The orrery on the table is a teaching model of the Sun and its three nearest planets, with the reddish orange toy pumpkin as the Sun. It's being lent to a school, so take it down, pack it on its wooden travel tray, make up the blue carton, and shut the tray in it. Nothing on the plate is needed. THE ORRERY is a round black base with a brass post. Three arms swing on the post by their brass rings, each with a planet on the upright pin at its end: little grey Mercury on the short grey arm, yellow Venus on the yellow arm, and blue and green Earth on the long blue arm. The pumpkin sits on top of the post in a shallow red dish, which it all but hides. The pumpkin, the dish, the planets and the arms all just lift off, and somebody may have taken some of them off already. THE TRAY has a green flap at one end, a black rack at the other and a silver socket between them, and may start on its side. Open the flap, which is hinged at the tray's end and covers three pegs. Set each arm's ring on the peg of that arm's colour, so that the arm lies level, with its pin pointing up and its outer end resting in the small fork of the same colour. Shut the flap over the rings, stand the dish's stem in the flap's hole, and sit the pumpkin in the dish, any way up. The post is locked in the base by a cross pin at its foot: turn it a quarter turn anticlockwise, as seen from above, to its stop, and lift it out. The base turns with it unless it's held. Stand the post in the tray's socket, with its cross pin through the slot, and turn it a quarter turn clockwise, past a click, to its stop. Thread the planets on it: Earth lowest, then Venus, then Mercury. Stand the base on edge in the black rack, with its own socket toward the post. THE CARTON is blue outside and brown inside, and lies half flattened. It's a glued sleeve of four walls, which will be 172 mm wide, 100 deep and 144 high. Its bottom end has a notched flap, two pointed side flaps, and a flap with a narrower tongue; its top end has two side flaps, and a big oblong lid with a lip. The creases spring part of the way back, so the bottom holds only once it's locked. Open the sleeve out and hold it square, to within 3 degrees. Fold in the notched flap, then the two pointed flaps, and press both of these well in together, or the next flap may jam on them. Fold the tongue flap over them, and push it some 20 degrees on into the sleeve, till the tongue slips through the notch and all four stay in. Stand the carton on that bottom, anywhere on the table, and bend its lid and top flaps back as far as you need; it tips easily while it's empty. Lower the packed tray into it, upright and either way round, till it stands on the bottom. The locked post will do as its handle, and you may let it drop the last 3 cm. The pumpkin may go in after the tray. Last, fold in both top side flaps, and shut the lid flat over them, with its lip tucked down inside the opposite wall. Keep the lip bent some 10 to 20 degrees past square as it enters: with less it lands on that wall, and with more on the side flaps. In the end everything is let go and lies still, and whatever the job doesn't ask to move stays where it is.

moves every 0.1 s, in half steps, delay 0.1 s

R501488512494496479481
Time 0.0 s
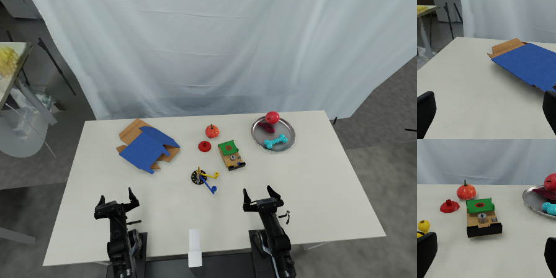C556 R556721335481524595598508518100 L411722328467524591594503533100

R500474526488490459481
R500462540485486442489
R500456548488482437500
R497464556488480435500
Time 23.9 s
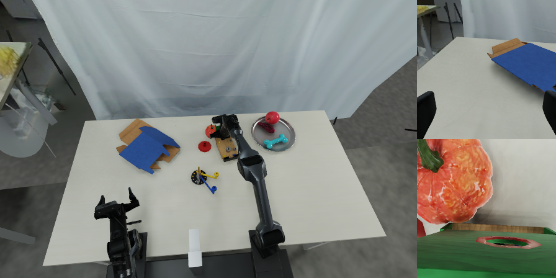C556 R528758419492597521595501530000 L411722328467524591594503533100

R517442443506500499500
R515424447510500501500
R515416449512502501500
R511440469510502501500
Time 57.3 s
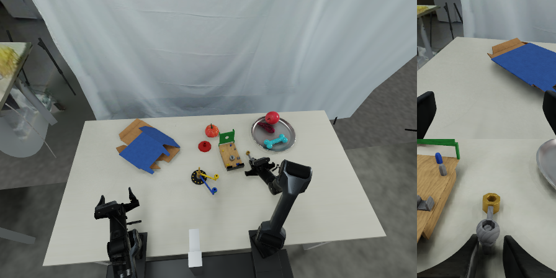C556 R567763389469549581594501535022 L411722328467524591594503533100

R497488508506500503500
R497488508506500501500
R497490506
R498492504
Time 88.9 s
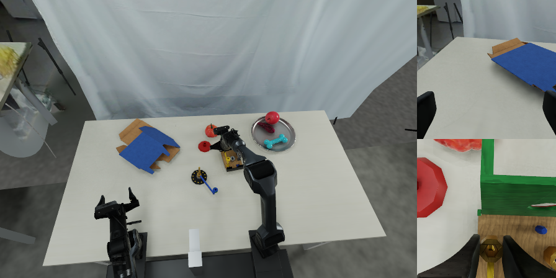C556 R528754403495594533598498520020 L411722328467524591594503533100

R501516490
R501516490
R499514490
R501514490
R501516490
R501516490
R501514490
R501508490
R499502490
R499496488
R501492488
R501492488
R501492490
R501492490
R501492490
R501492492
R498492498
R495488508
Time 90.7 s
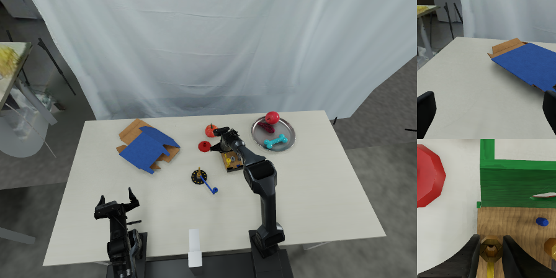C556 R528755400497596529598497520020 L411722328467524591594503533100

R495488510
R495488510
R497490510
R497490508
R497490508
R497492508
R499496506504498502500
R502502502504496500500
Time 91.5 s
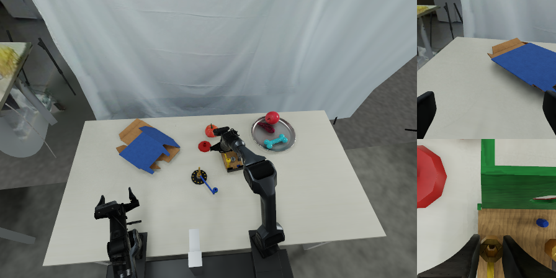C556 R528754401496595530598498520020 L411722328467524591594503533100

R504506500
R506512499
R506516497
R506518497
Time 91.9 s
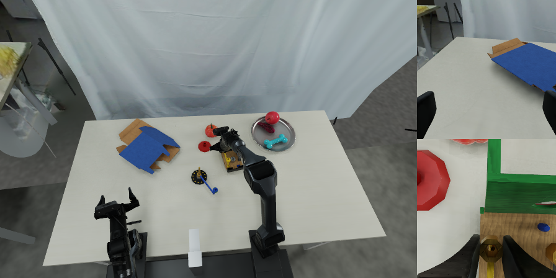C556 R527754401495595532598498522020 L411722328467524591594503533100

R506516497
R509516495
R509516495
R509516495
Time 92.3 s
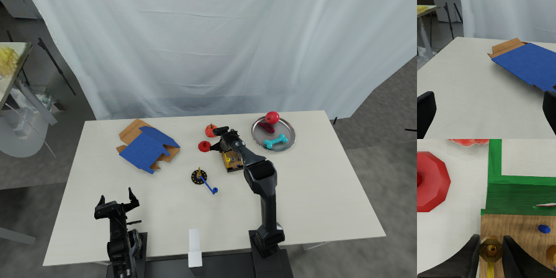C556 R527754402495594532598498522020 L411722328467524591594503533100

R509516493
R509516493
R509516495
R509514495
R507514495
R507514495
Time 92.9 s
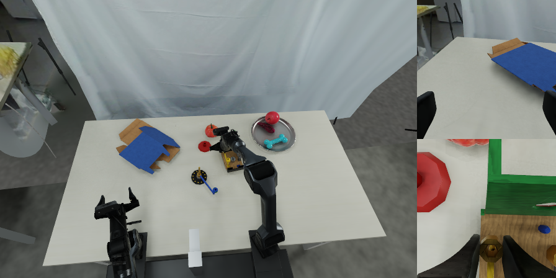C556 R527754402494594533598498522020 L411722328467524591594503533100

R507512495
R507512495
R507512495
R507512495
R507512495
R507512495
R507512495
R507512495
R505510494
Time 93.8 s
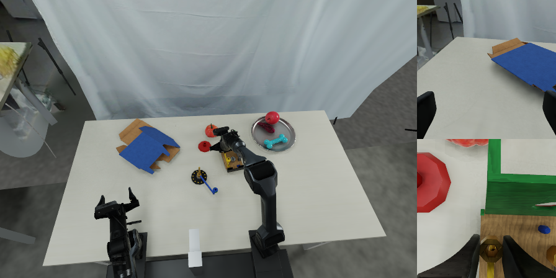C556 R527754402494594533598498522020 L411722328467524591594503533100

R505510494
R505510494
R505510494
R505508494
R505508494
R504508496
R504508496
R504508496
R504508496
R504508496
R504508496
R504508496
R504508496
R504500496
R505490494
R507484495
R507478495
R507478495
R504480496
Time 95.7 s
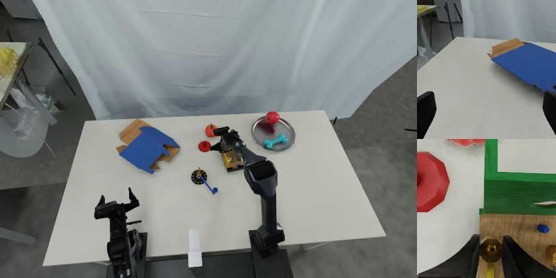C556 R528754401495595532598498522020 L411722328467524591594503533100

R500478498
R493470505
R489466511508496505500
R487464511508496505500
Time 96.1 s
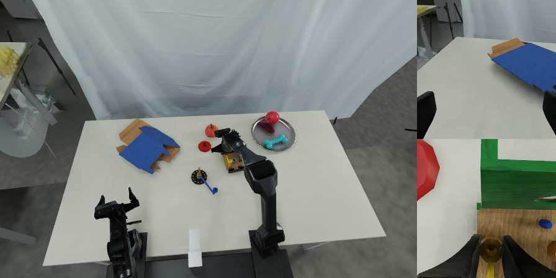C556 R530756399497596528598497521020 L411722328467524591594503533100

R489466511508498505500
R489468511508500505500
R489474513508500505500
R491484511506500505500
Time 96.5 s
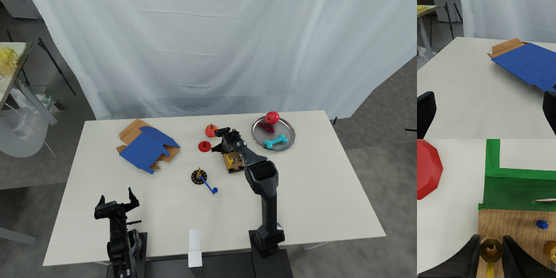C556 R530753400496595529597497523020 L411722328467524591594503533100

R491492507
R496496504
R498498504
R498498504
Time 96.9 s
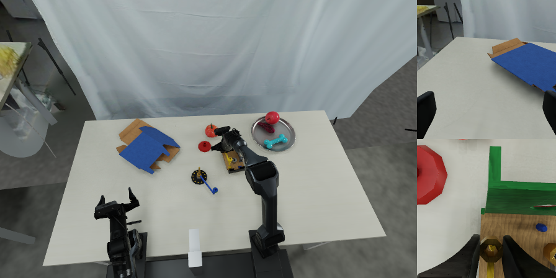C556 R529752400495595530597498522020 L411722328467524591594503533100

R498498504
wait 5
R505502494
R507502491502500502500
R511504487
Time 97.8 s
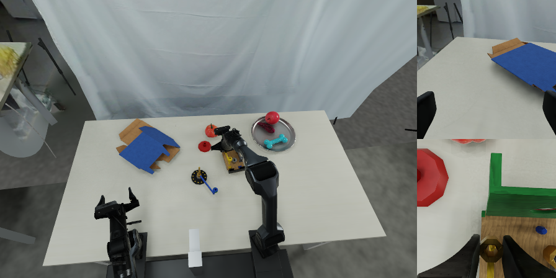C556 R529752401494595532597498523020 L411722328467524591594503533100

R511512487
R511518489
R509516491
R507512491
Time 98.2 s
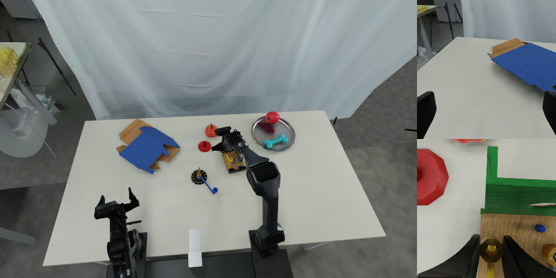C556 R529752400493594533597499523020 L411722328467524591594503533100

R507512491
R507510491
R507508493
R504504496
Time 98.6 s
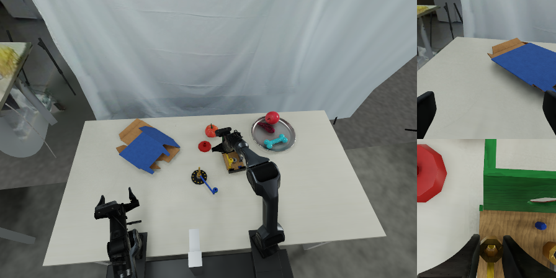C556 R530753399494595532597499523020 L411722328467524591594503533100

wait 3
R500502500
R498504500
R498504500
R500506500
R500506500
R500508500
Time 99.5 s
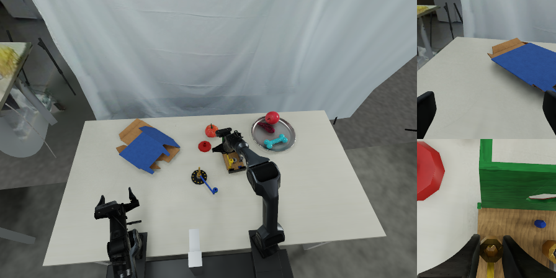C556 R530754399494595532597499523020 L411722328467524591594503533100

R498508498
R496508498
R496508498
R496508500
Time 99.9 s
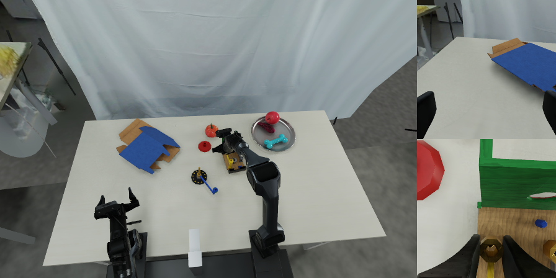C556 R530754399494594532597499523020 L411722328467524591594503533100

R496508500
R496508500
R496508498
R496508498
R496508498
R496506498
R498502498
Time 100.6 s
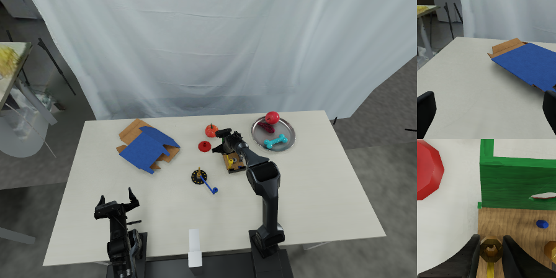C556 R530755399494595532597499523020 L411722328467524591594503533100

R498500500
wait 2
R500502500
R500504500
R500506500
R500508500
R500508498
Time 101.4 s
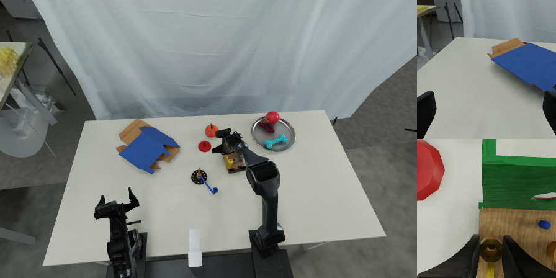C556 R530755399493594532597499522020 L411722328467524591594503533100

R500510498
R502508498
R502506500
R502504500500500500514
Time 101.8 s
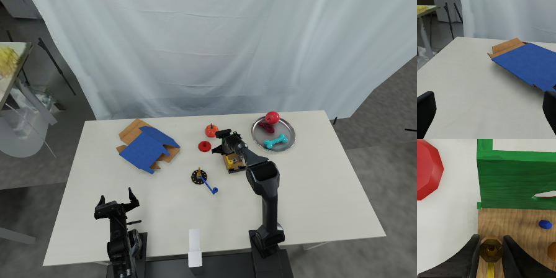C556 R530756399493595532597499522020 L411722328467524591594503533100

R500502500500500500511
R500500500500500500506
hold
hold
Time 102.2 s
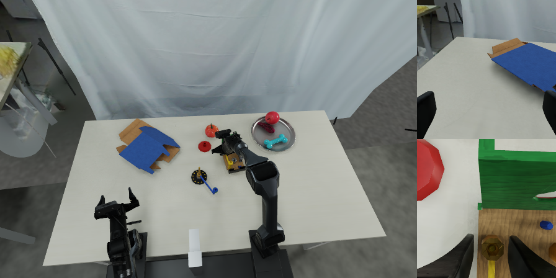C556 R530756399493594532597499522031 L411722328467524591594503533100

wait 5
R503478490
R504456482
R494434461502494500500
R483420446506490503500
R455442426511480507500
R432468409515472509500
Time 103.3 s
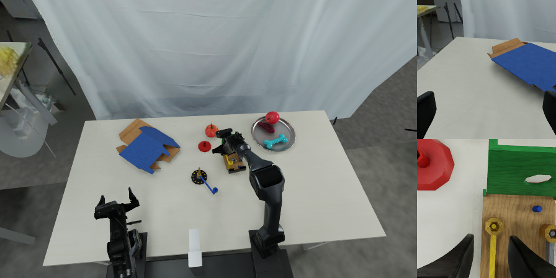C556 R528746391491594534597500526031 L411722328467524591594503533100

R417486402519466510500
R412488406521464512500
R410486407523464512500
R410484407525464514500
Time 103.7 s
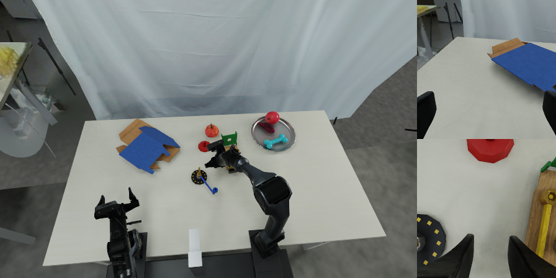C556 R515745374479590539590502544031 L411722328467524591594503533100

R419484416523468514500
R428484427521470512500
R446486449517478510500
R461488464513484507500
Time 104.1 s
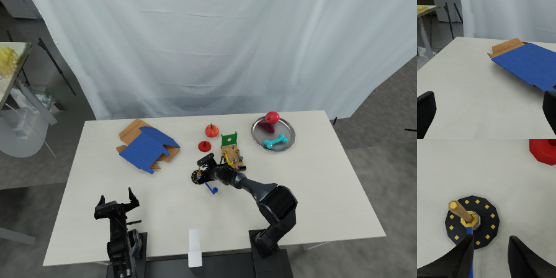C556 R503745361467584543581501559031 L411722328467524591594503533100

R478488482508492505500
R487488493506496505500
R494490499
R496492502
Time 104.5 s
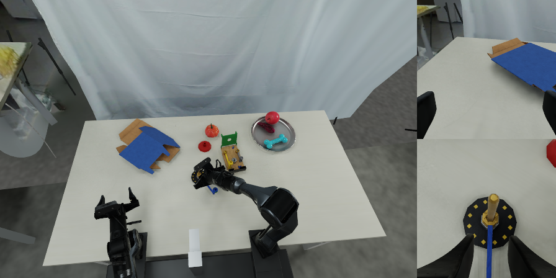C556 R501744358465583544579501561031 L411722328467524591594503533100

R496492502
R496492502
R496492502
R498496502
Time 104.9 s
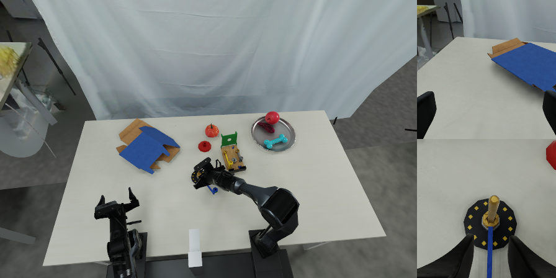C556 R501744359464582545579501561031 L411722328467524591594503533100

hold
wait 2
R493516511
R486532521
R488532519
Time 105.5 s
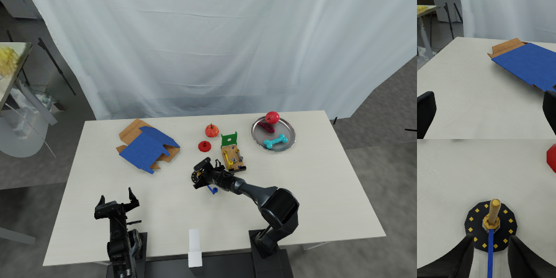C556 R500745359463582545578501562031 L411722328467524591594503533100

R488532523
R486526525
R485526527
R490518523
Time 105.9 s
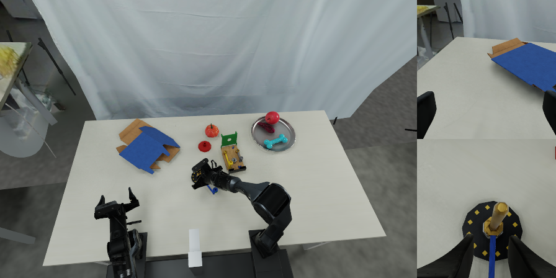C556 R498751361463582544578501563031 L411722328467524591594503533100

R492516521
R494514522
R494516522
R496512520
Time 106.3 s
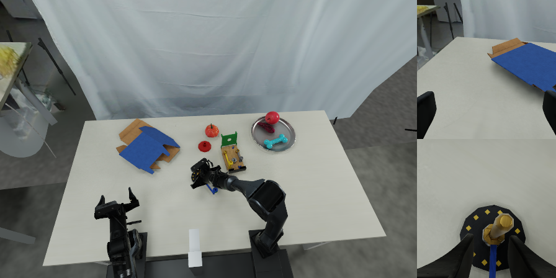C556 R497753363463582544578501563031 L411722328467524591594503533100

R496512518
R494512518
R494512518
R497508516
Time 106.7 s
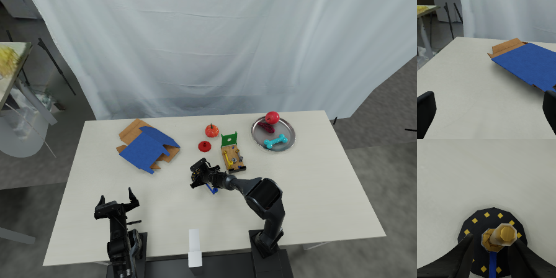C556 R496755364463582544578501563031 L411722328467524591594503533100

R499504514
R501502512500502500495
R501502512500502500495
R501502510500502500494
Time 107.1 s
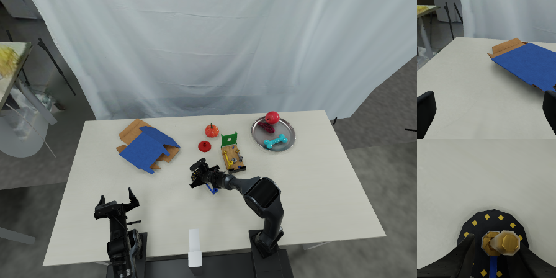C556 R495755365463582544578501563026 L411722328467524591594503533100

R503502510500504500494
R503500508500504500494
R501500506500502500494
R502500504500502500494
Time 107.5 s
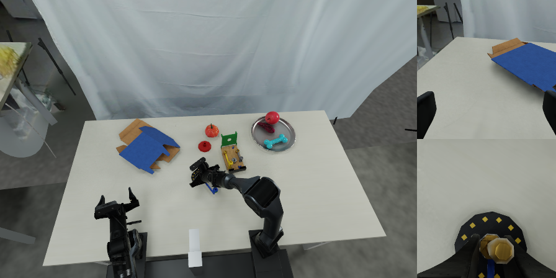C556 R495756365463581545578501563020 L411722328467524591594503533100

R502500502500502500494
R502500502500502498495
R502500502500502498507
hold
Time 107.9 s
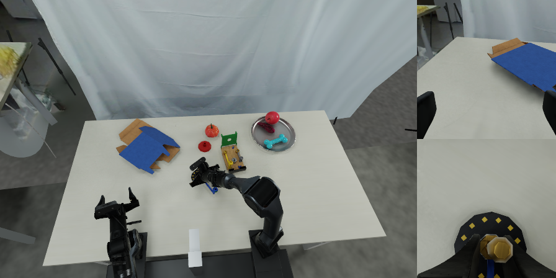C556 R495756366463581545578501562020 L411722328467524591594503533100

hold
hold
hold
R498494498496502498500
R496486498492504495500
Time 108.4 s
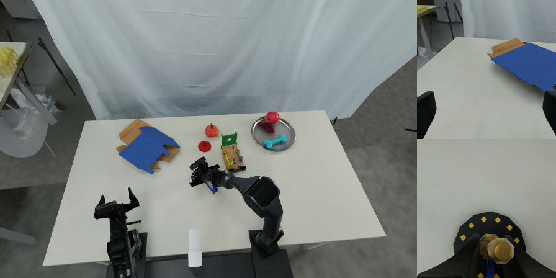C556 R496755366464582545579501561020 L411722328467524591594503533100

R494476499492508495500
R494468499494510495500
R492458499498514500500
R494452499502514500500
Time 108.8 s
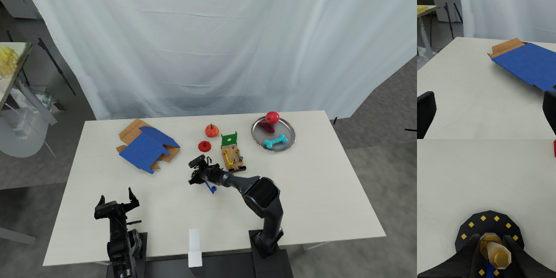C556 R496753366471585543583500555020 L411722328467524591594503533100

R494448499502518502500
R494448499502518502500
R494446501504518502500
R496446500504518502500
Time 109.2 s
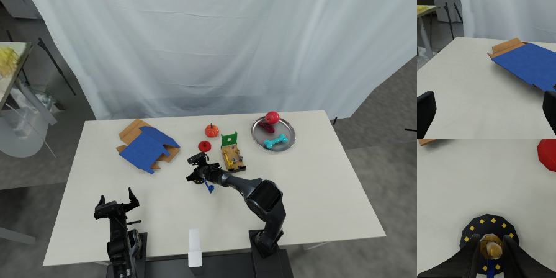C556 R496746366476586546589501545020 L411722328467524591594503533100

R496446500504518502500
R496446500504516502500
R496446502504516500500
R496446502504518500500
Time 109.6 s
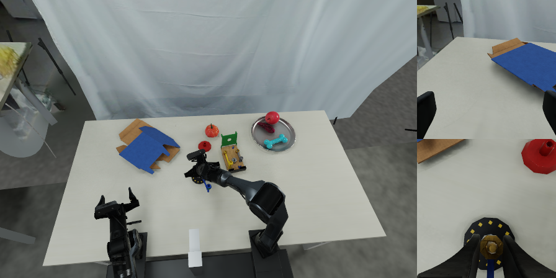C556 R495739366482586548594501534020 L411722328467524591594503533100

R498444498504520500500
R503442494504520502500
R503456494504512502500
R500470498504504502500
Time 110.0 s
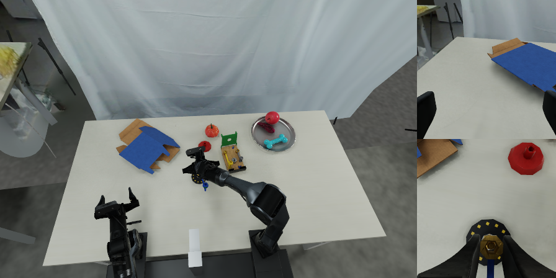C556 R496732366487585550597501523020 L411722328467524591594503533100

R498484500
R496488500
R494488499
R494488499
R496490500
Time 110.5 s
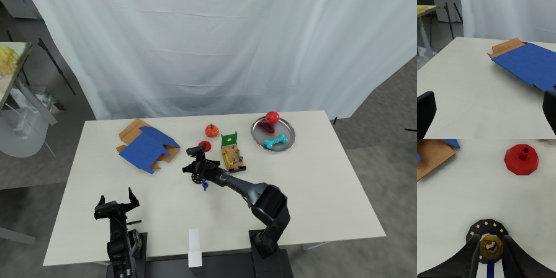C556 R496731365487585551597501523020 L411722328467524591594503533100

R498492502
R498496502
hold
hold
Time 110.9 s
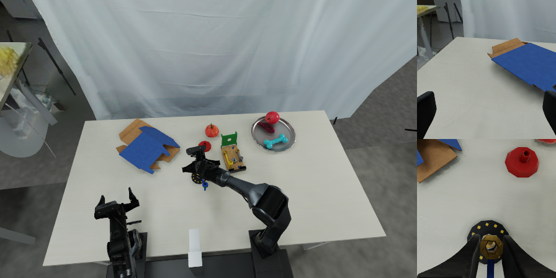C556 R496730366487585552597501523020 L411722328467524591594503533100

hold
R533504529
R569508557500500498500
R601512578
R613518579
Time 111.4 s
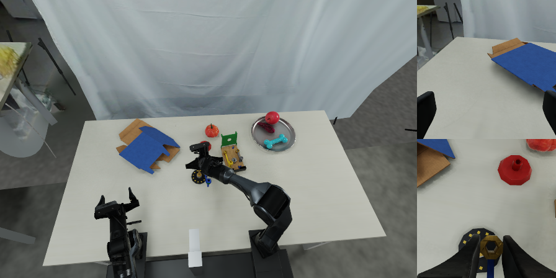C556 R503729373487584553597500523020 L411722328467524591594503533100

R611520576494498497500
R608518576
R607520578
R605520580496498498500
